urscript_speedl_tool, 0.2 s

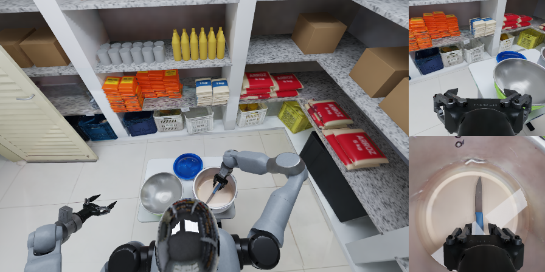R 60 1179 494, -29 93 -21, -82 -12 56, 35. L -511 933 345, 27 60 75, 94 -1 -34, 102. Camera 1205, -1 78 63, 100 2 0

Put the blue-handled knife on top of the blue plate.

speedl(in_tool([-0.006, -0.002, 0.011, 0.00, 0.00, 0.00]), a=5) # right
rq_move(169) # right
speedl(in_tool([0.000, 0.000, 0.000, 0.00, 0.00, 0.00]), a=5) # left
rq_move(0) # left
